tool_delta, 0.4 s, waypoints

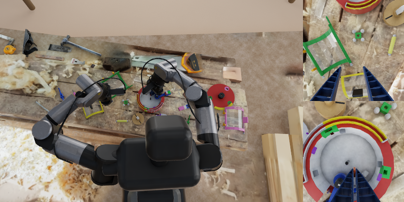R 9 1228 438, -26 93 -25, -68 0 73, 4. L -236 1121 380, 18 97 18, 14 15 -98, 44. Camera 1271, 1 95 30, 100 -1 0

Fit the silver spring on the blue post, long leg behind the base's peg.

R499502500498499505496 L500500500500500500501
